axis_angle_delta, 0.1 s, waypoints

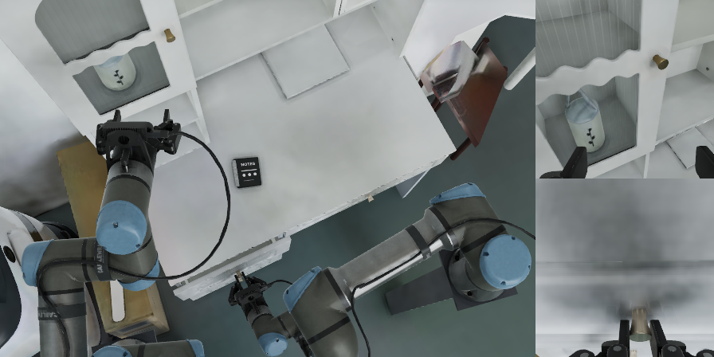R 200 139 -143, 78 14 -61, 18 -98 0, 20. L 436 227 849, 82 -21 -53, -26 -97 0, 88. Camera -47 116 2037, 24 -7 -97, -27 -96 0

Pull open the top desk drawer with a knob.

right position: -2.7 -0.3 0.0; rotation: -0.04 0.56 0.82 0.3; gripper: 0.5
left position: 0.0 0.0 -0.1; rotation: -0.01 -0.22 0.98 0.3; gripper: 8.7
